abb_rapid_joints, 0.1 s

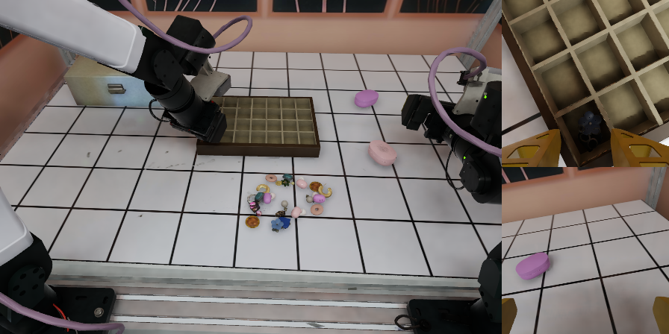R joints -5 90 12 65 2 7, 362 -337 101, 97 -11 -22, -13 -98 -11, 93. L joints -30 99 57 -19 -2 -3, 349 112 49, 43 -21 -88, -44 -90 0, 29. Camera -151 4 468, 69 3 -72, 3 -100 -1
T_ROB_R: MoveAbsJ [-4.7,89.5,11.9,65.0,2.1,7.3], vmax, fine, tool0;
T_ROB_R: g_MoveTo 93.0;
T_ROB_L: MoveAbsJ [-30.4,99.1,57.1,-19.2,-2.0,-2.9], vmax, fine, tool0;
T_ROB_L: g_MoveTo 28.8;

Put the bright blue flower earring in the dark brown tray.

T_ROB_L: MoveAbsJ [-30.7,97.1,60.8,-25.7,-1.8,-3.1], vmax, fine, tool0;
T_ROB_L: g_MoveTo 29.6;
